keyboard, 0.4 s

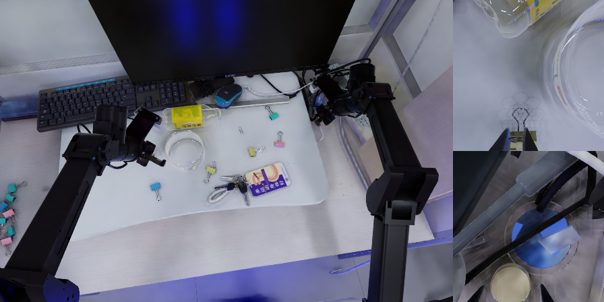R 304 791 488, -25 89 38, 78 -5 62, 39. L -209 705 315, 22 89 39, 88 0 -48, 11. Camera 814, 0 92 40, 100 0 0

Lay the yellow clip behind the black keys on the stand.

R> a1 f2 x7 L> f12 w3 z13
